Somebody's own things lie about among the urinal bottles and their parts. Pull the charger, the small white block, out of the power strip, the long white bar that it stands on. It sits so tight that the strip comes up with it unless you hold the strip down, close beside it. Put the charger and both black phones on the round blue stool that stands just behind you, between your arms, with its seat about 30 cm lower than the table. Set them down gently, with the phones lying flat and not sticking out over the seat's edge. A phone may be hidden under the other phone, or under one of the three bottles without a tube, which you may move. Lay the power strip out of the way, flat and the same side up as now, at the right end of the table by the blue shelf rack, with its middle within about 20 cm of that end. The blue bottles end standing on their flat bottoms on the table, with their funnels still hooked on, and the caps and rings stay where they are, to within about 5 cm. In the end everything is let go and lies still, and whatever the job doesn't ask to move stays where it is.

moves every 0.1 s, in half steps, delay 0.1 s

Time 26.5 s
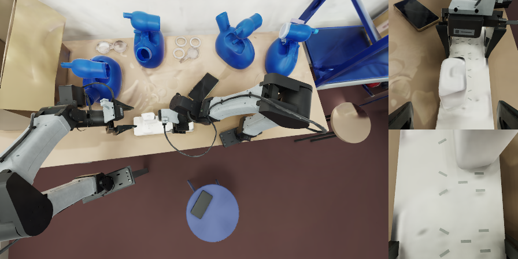C578 R486678293440579491489503599072 L456650289584549522522506403070

L517528507500502500500
L534550513499504502500
L542564522
L541560525
L533552530505496503500
L522536535510494503500
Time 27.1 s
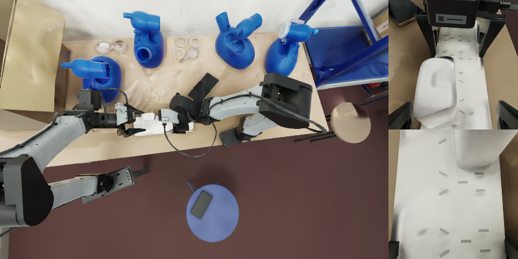C578 R486678293440579490489504599072 L464659287586549515517501401070

L513526535510492503500
L505516528509492505500
L500508523507494504500
L499506520505494503500
L498508516503496505500
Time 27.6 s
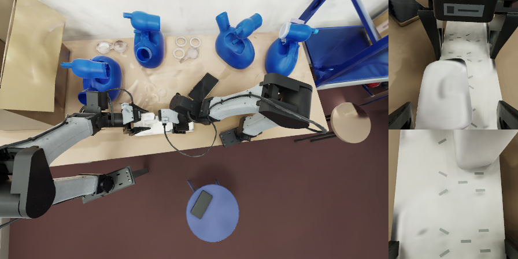C578 R486678293440579490489504599072 L467663290586548517518504402070

L496508514503496505500
L497508512503496505500
L497506510
L498504506
L499504502
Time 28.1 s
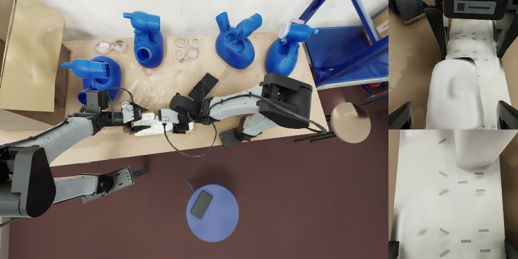C578 R486678293440579490489504599072 L467664291585549520519506402070

hold
hold
hold
hold
hold
L501500498500500500460
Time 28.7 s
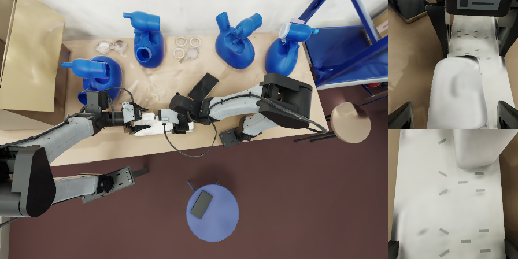C578 R486678293440579490489504599072 L467664292584550520520506402070

L500498500500500500460
L500498500500500500460
L499498504500500500467
L499498502500500500468
L499498502500500500468
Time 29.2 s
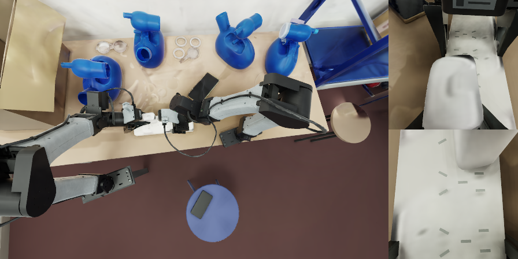C578 R486678293440579490489504599072 L467665291585549520520505402033

hold
R500502500
R500506500
R499506502 L499486502
R499506502 L499474504
R499506502 L499456502
R499506502 L499440502
R501504502 L501428502507502498490
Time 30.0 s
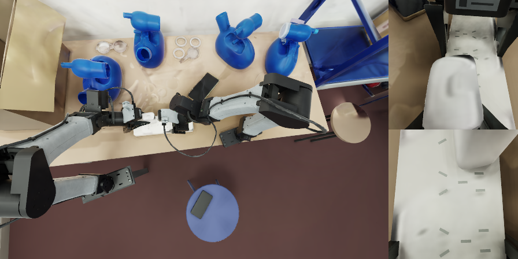C578 R486677292439578489489505599072 L466664291583552519520503402033

R507504504 L505422503508502494490
R514510504502502492490 L509430505509504490490
R517514505503502490490 L513436506508504486490
R519518505503502488490 L514444508509506484490
R521520506504502486490 L516446509511506482490
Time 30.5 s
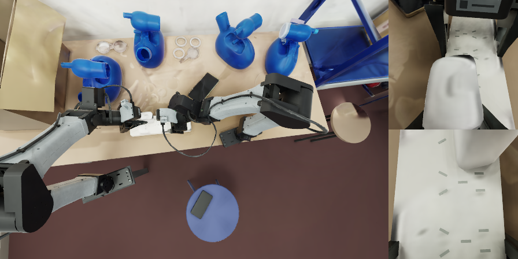C578 R483675292435575488487505599072 L465660290580557519521503402033

R521520506504502486490 L516446509511506482490
R521522506504502486490 L516448509511506482490
R521520506504502486490 L517448507511506482490
R522522504503502488490 L517452507511506482490
R523522500501502488490 L518460503509506482490
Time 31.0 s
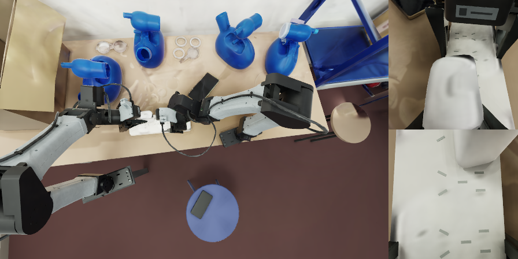C578 R483674293435575489488503599072 L465658291580557520521504402033

R523524498499502487490 L518464503507506481490
R521524497499502489490 L516468500507506483490
R490494497498498506490 L502512494
R489492495498498508490 L490544489487496509490
R489492495498498508490 L488550491487494511490
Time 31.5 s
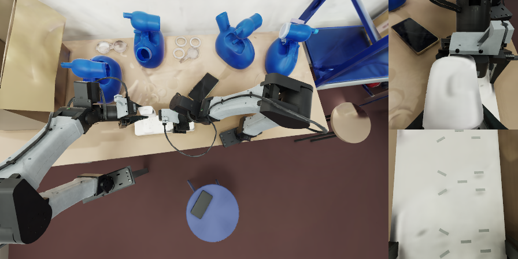C578 R487678293442581492490503599072 L468647292587544520518510402033

R489492495498498508490 L488546491487494511490
R489492495498498508490 L491534495491496512490
R487492494498498508490 L493518502497496510490
R489492495498498508490 L493510502498498508490
R489492495498498508490 L496506501
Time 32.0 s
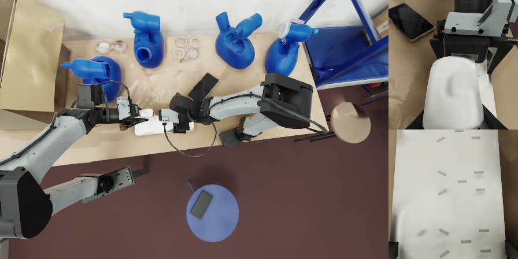C578 R487678293442581492490503599072 L467653291585548519519506402033

R489492495498498508490
R489492495498498508490
R489492495498498508490
R489492495498498508490 L502496501
R489492495498498508490 L501496502
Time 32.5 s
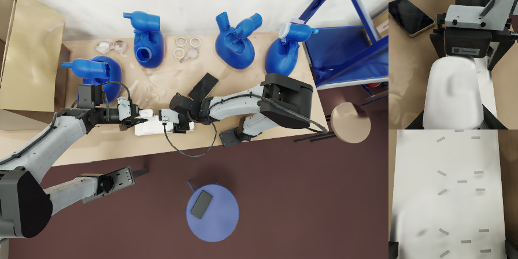C578 R487678293442581492490503599072 L467654291584550519520504402033

R489492495498498508490 L501496502
R489492495498498508490 L501494504
R489492495498498508490 L501494502
R489492495498498508490 L501494502
R489492495498498508490
R488494497498498508490
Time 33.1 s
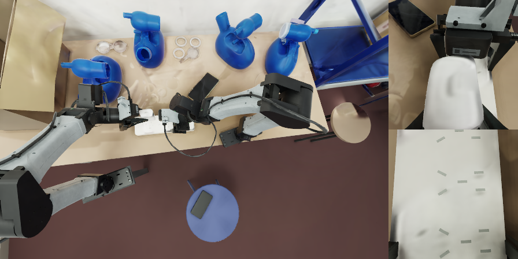C578 R487678293442581492490503599072 L467653291584550519519505402033

R490494497498498508490 L494494482495494503490
R491494495498498506490 L489492464490490508490
R491494495498498506490 L479488430477482515490
R491494495498498506490 L472492403466476520490
R490474497498498506490 L488512375449474530490
R490454497498498506490 L507534359436476537490
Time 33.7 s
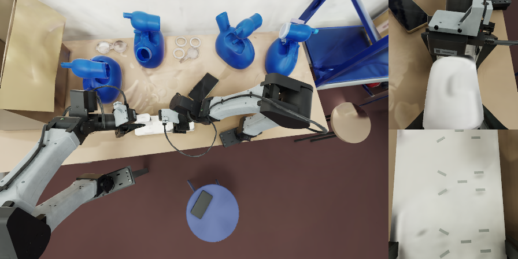C578 R487678293442581492490503599072 L465648283580556522526502403033

R495434505498502508490 L532562343427484547490
R494414513497504510490 L538582342425488556490
R507394543496512515490 L543596354430486562490
R513376574496522522490 L545602371439484564490
R530360595498530531490 L554604390454476562490
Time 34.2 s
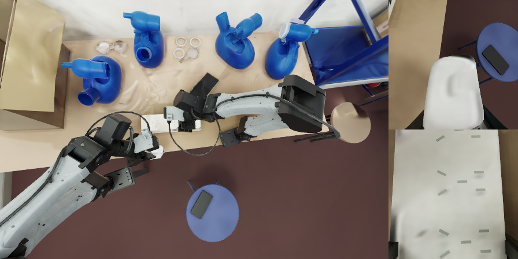C578 R497674296450586493497507600072 L477657252561579492522473406033

R536348599500532537490 L568602409470472558490
R550348592502532540490 L583594423485470548490
R562352585502532538490 L599586431493468540490
R572358577507532535490 L615572436502466530490
R580360573510530534490 L624564430506468522490
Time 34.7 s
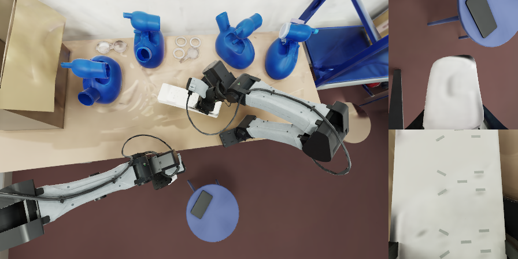C578 R519658315447585507531511594072 L491678227524593472535465413033

R585360568516530531490 L615566419507468520490
R591362568523530529490 L605570410504468522490
R596366565533530523490 L592576405502466523490
R601370564539528517490 L585578401498466524490
R608380562543530509490 L577580397494466523490
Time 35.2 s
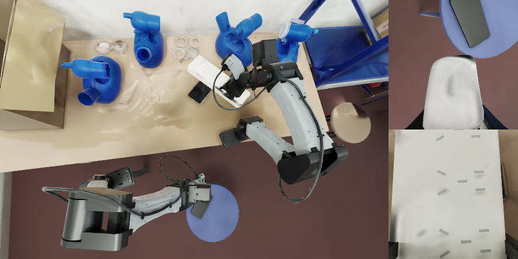C578 R547643327451583526564514575072 L513692206511596473547471416033

R615386564547532504490 L570584393491464525490
R624404562547536502490 L563588389485462525490
R632414564548542500490 L560590386481460526490
R640428558548546500490 L559594387477456525490
R648432556550548499490 L561598390473454522490
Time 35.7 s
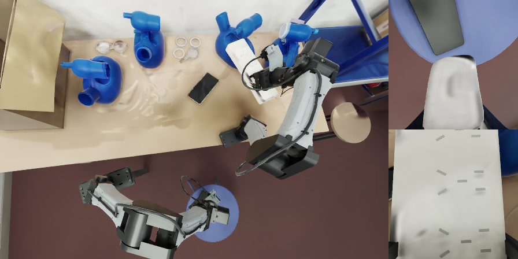C578 R578635331467581547589511544072 L529710183502594466563472428033

R658440551551550495490 L557602389472454519490
R666444547553552489490 L555604388470454519490
R671454535550546484490 L546604396473460516490
R674466524544542483490 L542600406474464512490
R673484511536534481490 L530590436483472510490
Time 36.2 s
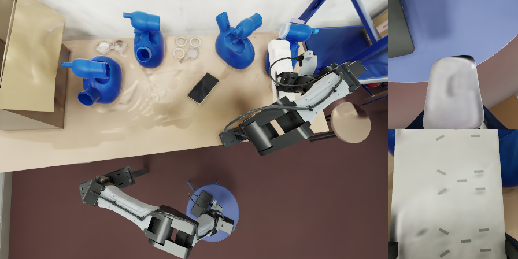C578 R605637329486578562599513505072 L540729163503587452579468447033

R671494502531526477490 L522582463488480507490
R668506499524514473490 L514562485495486505490
R668514498516502471490 L508548494497490503490
R668524498509492465490 L502534499499492502490
R672532492505486460490 L502526501499494502490
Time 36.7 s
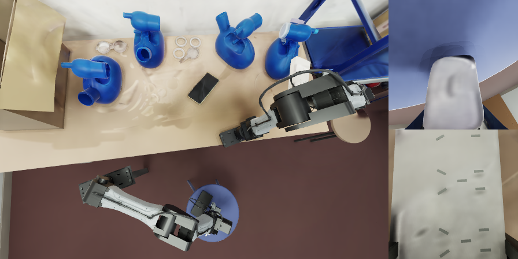C578 R634654320495579561596522480072 L544744154505583445585467458033

R650548490505486458490 L499522502
R631562492505486460490 L497518503
R596556503508488463490 L493518504
R579548513512490464490 L492518506
R567522520516494463490 L492518506
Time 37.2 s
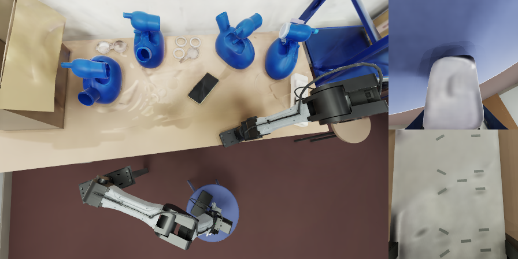C578 R649674315494583555597518484072 L545745153506583444585466459033

R559510520517496467490 L492518506
R550504515513498475490 L493516504
R546502514510500478490 L495512505
R542502513509500482490 L497508503
R541502511509500482490 L497506503
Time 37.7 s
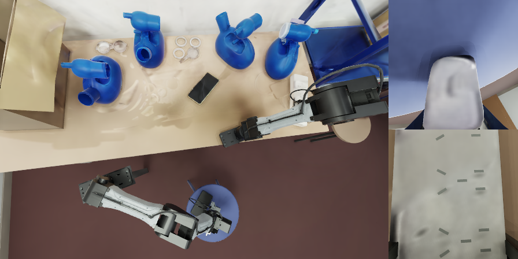C578 R652677316499581558598511486072 L545746153506583444586467460033

R537502510509500484490 L497506503
R537502510508500486490 L497506505
R535500509508500486490 L497506505
R535500509508500486490 L495506505
R535500509508500486490 L495506503
R535500509508500486490 L495506503
R535500509508500486490 L497506505
R535502509508500486490 L497506505
R535500509508500486490 L495506505
R535500509508500486490 L495504503
R535500509508500486490 L495504503
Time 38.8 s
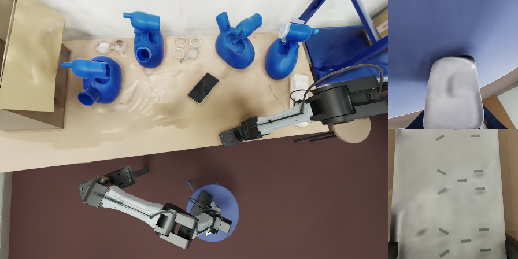C578 R653677316499581559598511486072 L545746153506583444586467461033

R517502505508500486490 L498502501
R500504500508500486490 L500500500
R502504501508500486526 L500500500503500503535
R506502502507500489526 L502498501503500503535
R508498502505500495523 L502498501501500502529
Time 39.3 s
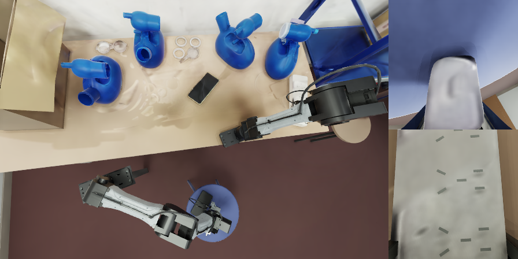C578 R651678316502580560599507487085 L544747154506583445586468461051

R521490506505500491500 L507490496
R522492504505500491500 L515482492
R522492504505500491500 L515480492
R520492503505500491500 L513482491
R519474505505500491500 L514480510
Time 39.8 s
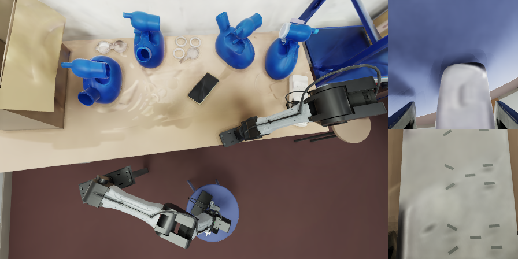C578 R651679316502580560599507487096 L544748154505584446587469460066

R517456505504500493500 L516476527
R511428507502502494500 L522462556
R508402510502502492500 L531446587
R475390522498510493500 L519420607503506497500
R443392534494518498500 L509390604508512494500
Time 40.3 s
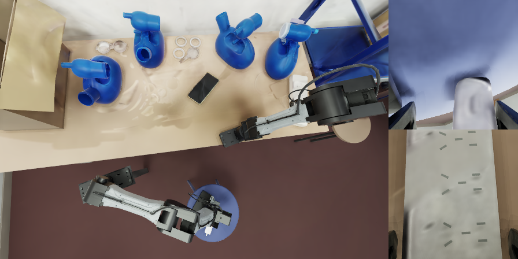C578 R652672316504580560599506485096 L544748164503585447588472461066

R396414547488526507500 L480362584517522490500
R367436547482536512500 L456350571526530488500
R352460541479542515500 L429354564536536489500
R354472533480546513500 L416364560540538488500
R359484522481546509500 L401376560542538489500
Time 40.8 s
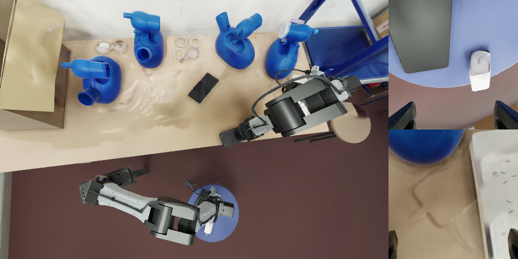C578 R628657326509585551597504476096 L536725181499591458582477448066

R361492515481546507500 L391384560544538489500
R363498509484544506500 L387388559543536487500
R366500505486544505500 L386392561542536484500
R369500502489542503500 L383398564540534482500
R372498505491542502500 L382402563539532479500
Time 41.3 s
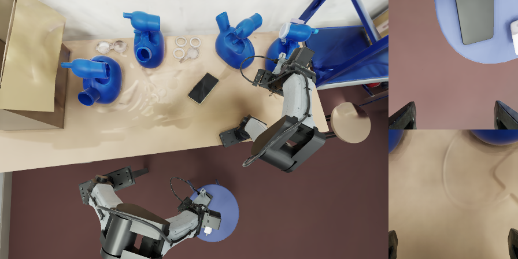C578 R595657331509592539594505466096 L513702190498598482567488427066

R374494508496540501500 L379410565539532479500
R376488514500540500500 L379414565539530479500
R373478524506540500500 L390426564536526481500
R370474529512540501500 L399436562533524484500
R366476528515542500500 L421456553528518489500
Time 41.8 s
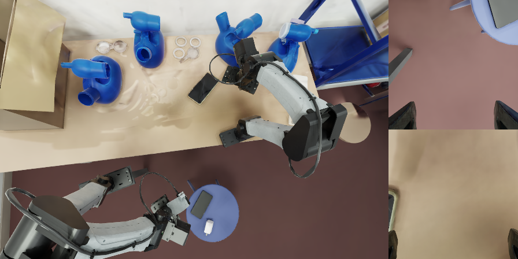C578 R563659332512595528592501460096 L488684199509600500551496414066

R363476523513544499500 L438470546525512492500
R377476519513542499500 L462486533519508497500
R391476512514540502500 L477494525515504500500
R427478503513534499500 L487498519511502499500
R449478499511528499500 L490498516507502498500
